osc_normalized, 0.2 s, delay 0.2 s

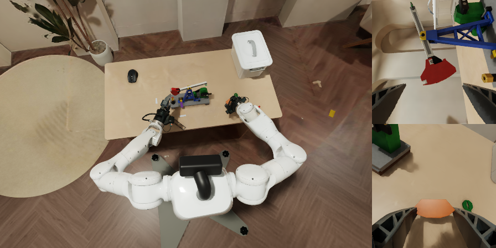R 540 -264 58, 64 20 -74, 52 -82 23, 57. L 516 126 184, 91 -42 -2, 0 5 -100, 85. Camera -32 48 1280, 33 -1 -94, -5 -100 0

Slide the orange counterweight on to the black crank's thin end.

[0.060, 0.052, 0.036, -0.099, -0.172, 0.102, 0.63, 0.000, 0.000, 0.000, 0.000, 0.000, 0.000, -1.00]
